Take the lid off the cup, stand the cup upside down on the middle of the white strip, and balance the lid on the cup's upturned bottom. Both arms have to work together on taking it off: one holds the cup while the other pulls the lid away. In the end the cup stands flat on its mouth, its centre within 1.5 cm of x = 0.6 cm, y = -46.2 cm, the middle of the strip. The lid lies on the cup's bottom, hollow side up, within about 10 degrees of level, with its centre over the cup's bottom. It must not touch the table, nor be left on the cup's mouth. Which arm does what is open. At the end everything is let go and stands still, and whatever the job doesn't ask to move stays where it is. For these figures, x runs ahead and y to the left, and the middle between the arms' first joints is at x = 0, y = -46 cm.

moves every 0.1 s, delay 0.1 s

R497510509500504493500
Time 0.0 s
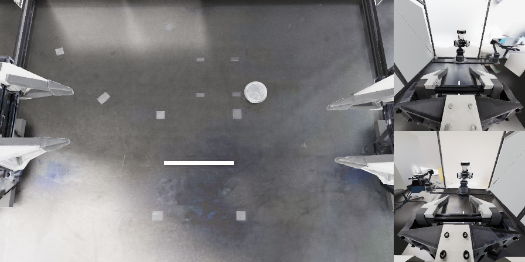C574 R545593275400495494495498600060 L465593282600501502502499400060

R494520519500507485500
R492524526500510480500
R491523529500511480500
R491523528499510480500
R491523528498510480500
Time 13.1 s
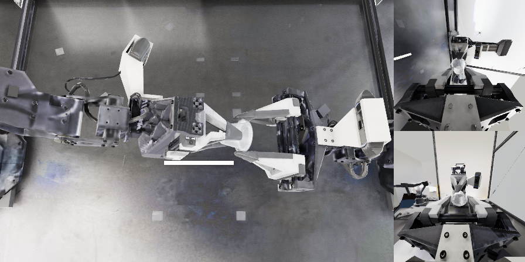C574 R517610279406466500500500600047 L519611280594534499534406499032

L500501502500499500492
R504501500
R507503499 L500502502
R515506499
R520508499 L499502501
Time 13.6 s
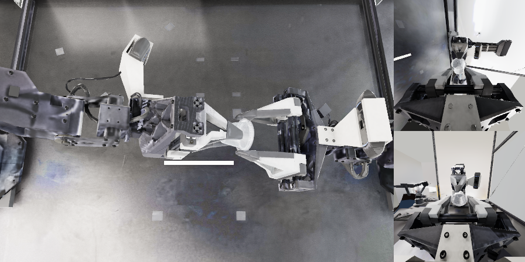C574 R518610279406466500500500600047 L519611280594534500534406499032

R523510499 L487503501499500507490
R524511500 L475501501500500512490
R517509500 L470508500500500517490
R509506500 L471519498500500521490
R504504500 L478530497500500523490
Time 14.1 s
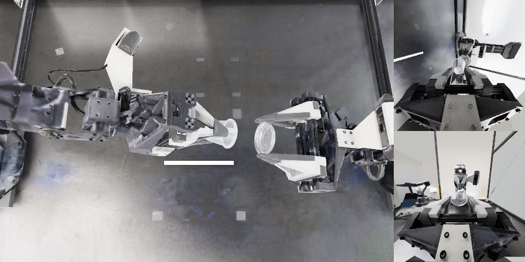C574 R526613279406465500500500600047 L512614281588548500548412500032

R503504500 L485531497500501523490
R503504500 L492532496500501522490
R503504500 L495535496500501523490
R502503501 L497536497500501523490
R502502501 L498535497500501523490
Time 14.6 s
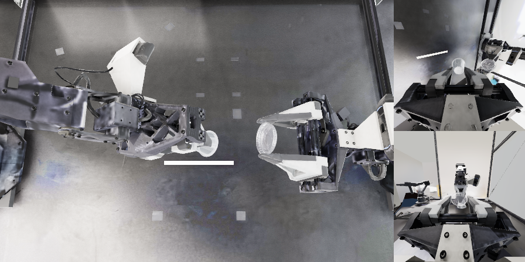C574 R526613279406466500500500600047 L506630281565576500576435500032

L498535497500501523490
L499535497500500523490
L499534497500500523490
L500533497500500522490
L499532497500500522490
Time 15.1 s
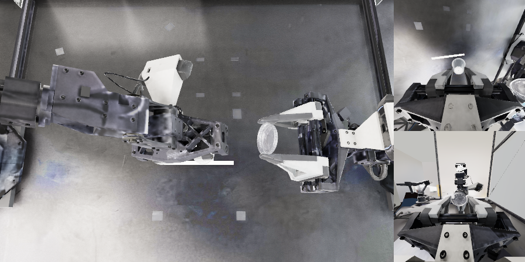C574 R527614279406466500500500600047 L505647281534594500594466500032

L499528497500500520490
L499520497500500515490
L499515497500500510490
L500512497500500507490
L499509497500500506490
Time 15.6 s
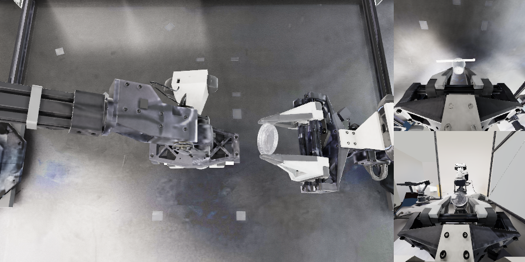C574 R527614279406466500500500600047 L505659281510599500599490500032

L500507497500500505490
L499505497500500504490
L499504497500500503490
L500503497500500503490
L500503497
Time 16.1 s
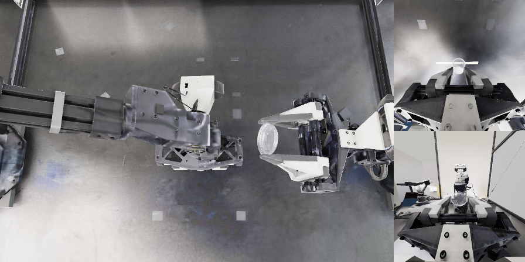C574 R527614279406466500500500600047 L505664281503600500600497500032

L499501497500500502490
L499498497
L500496497
L500496497
L500495497
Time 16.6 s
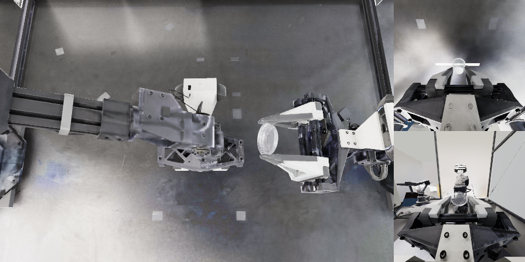C574 R527614279406466500500500600047 L505666281501600500600499500032

L500496497
L501496497
L500497497
L501496498
L501497498
L501497498
L500497498
L501497498
L500498499
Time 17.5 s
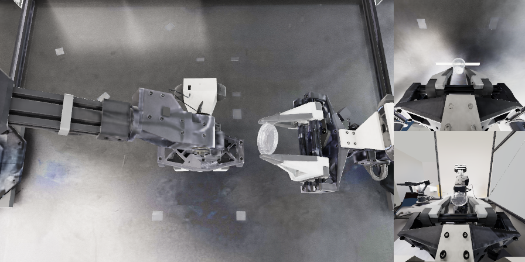C574 R527614279406466500500500600047 L505665281501600500600499501032

hold
hold
hold
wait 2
L497505499
L494511498
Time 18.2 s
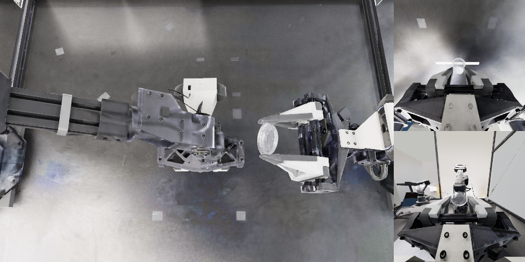C574 R527614279406466500500500600047 L505665281501600500600499500032

L495509498
L496506499
L497504499
L496504499
L497503499
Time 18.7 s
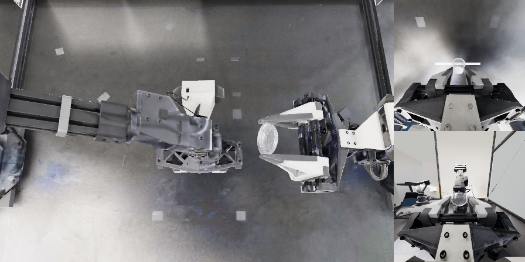C574 R527614279406466500500500600047 L504666281502600500600498500032

L497502499
L498502500500500501517
L499502500500500500516
L499501500500500500512
hold
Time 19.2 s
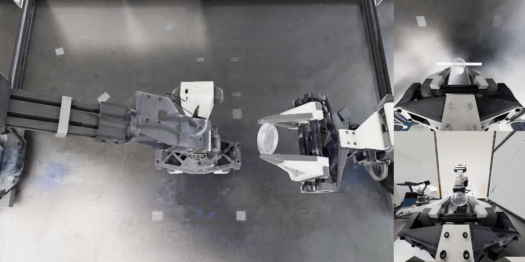C574 R527614279406466500500500600047 L504667280501600500600499500046

hold
hold
hold
L501488500500500496513
L502477500500500492513
L503466500500500485507
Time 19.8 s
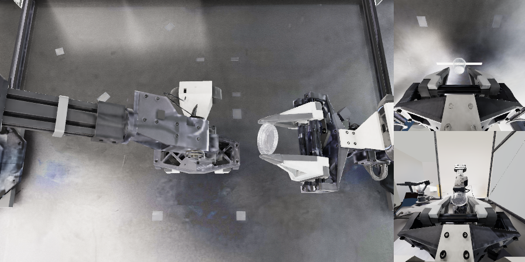C574 R527614279406466500500500600047 L503665280503600500600497500055

L503462500500500480500
L504460500500500477500
L504461500500501477500
L504462501500501477500
L505462501500501477500
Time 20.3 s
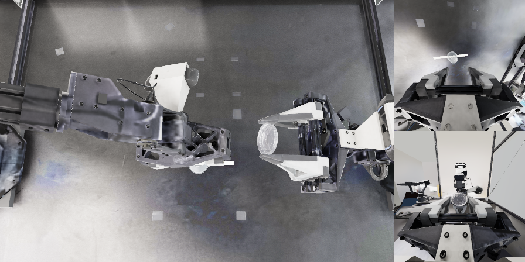C574 R527614279406466500500500600047 L505648280534594500594466501058

L506462501500501477500
L506463502501500477500
L508464502501501477500
L510464502501501477500
L513465502501501477500
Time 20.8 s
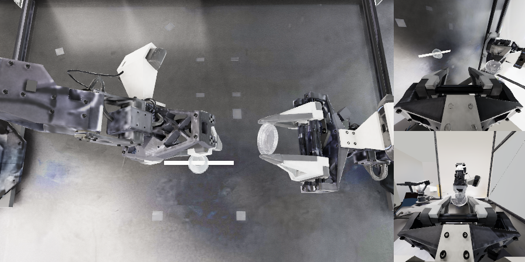C574 R527614279406466500500500600047 L508630280565576500576435501058

L515466502501501477500
L521469503501500477500
L526472503502500477500
L525484503502500482500
L520496502502501488500
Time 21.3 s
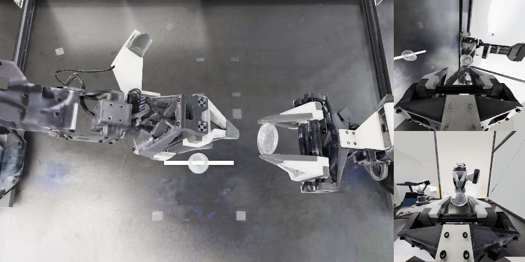C574 R527614279406466500500500600047 L516613280587548500548413501058

L516507503502501493500
L514510503501500495500
L513510503501500496500
L512510504501500496500
L512510504502500496500
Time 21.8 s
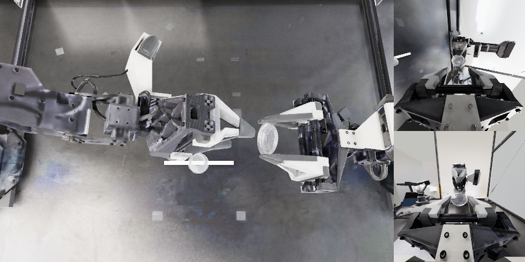C574 R527614279406466500500500600047 L521611280593536499536407501058

L511510504502499497500
L507511504
L505510503
L504510503
L504509503
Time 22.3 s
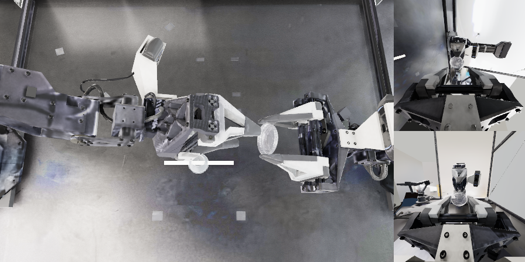C574 R527614279406466500500500600047 L523611280595532500532405501058

L504510503
L504510503
L503506502
L502503502
L501500502
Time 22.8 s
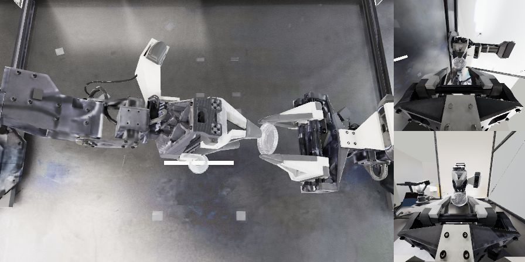C574 R527614279406466500500500600047 L524613280594534500534406500058

L501500502
L501498502
L501498502
L501498501
hold
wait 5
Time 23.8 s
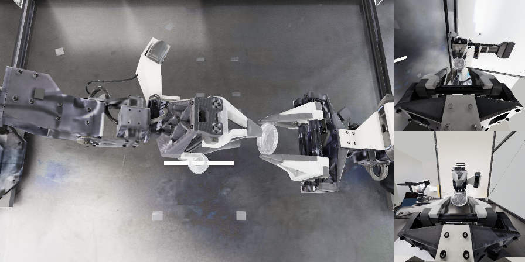C574 R527614279406466500500500600047 L524613281594533500533406500058

R492495499
R487491498
R485488497
R485489496
R487491496
R489493496
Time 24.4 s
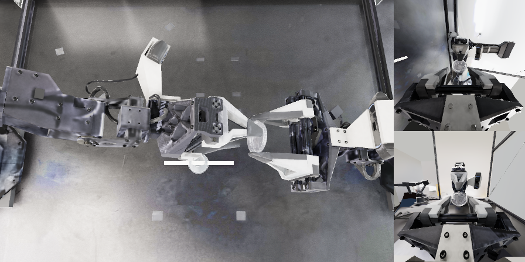C574 R522612279405467501501500600047 L524613281594533500533406500058

R490493497
R490495497
R490495497
R493496497
R495499497
